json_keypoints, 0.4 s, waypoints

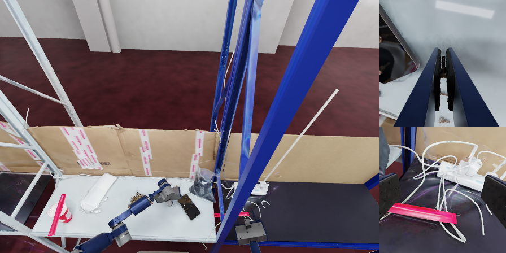R 388 -400 127, 93 -1 -37, 10 -96 27, 86. L 480 38 35, 8 -12 -99, -16 98 -13, 4. Camera -43 -56 1281, 70 -1 -71, 1 -100 2
{"right": {"points": [277.0, -399.0, 172.0, 383.1, -349.3, 112.8, 393.7, -450.7, 141.8]}, "left": {"points": [471.3, 51.9, 153.7, 478.4, 49.4, 33.3, 482.4, 25.6, 36.5]}}

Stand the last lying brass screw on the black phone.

{"right": {"points": [277.1, -398.7, 172.3, 383.1, -349.3, 112.9, 393.7, -450.6, 142.0]}, "left": {"points": [459.4, 62.2, 157.6, 476.4, 42.6, 40.0, 484.0, 25.1, 45.8]}}
